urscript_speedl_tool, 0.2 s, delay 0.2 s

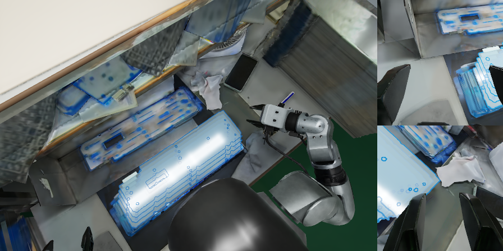R 185 568 232, -70 58 42, 26 -35 90, 32. L -271 538 -87, -23 59 77, 94 -6 32, 82. Camera 718, 0 94 33, 100 0 0

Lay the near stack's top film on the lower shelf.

speedl(in_tool([-0.031, -0.010, 0.034, -0.10, 0.01, -0.43]), a=5) # right
rq_move(159) # right
speedl(in_tool([0.000, 0.000, 0.000, 0.00, 0.00, 0.00]), a=5) # left
rq_move(0) # left
